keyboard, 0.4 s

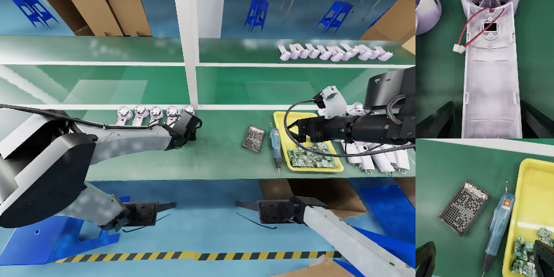R 320 324 211, -11 83 55, 98 1 19, 90. L -101 527 313, -4 78 63, 100 3 3, 59. Camera 545, 2 89 46, 100 -2 0

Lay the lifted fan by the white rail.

L> a5 r46 s16 k1
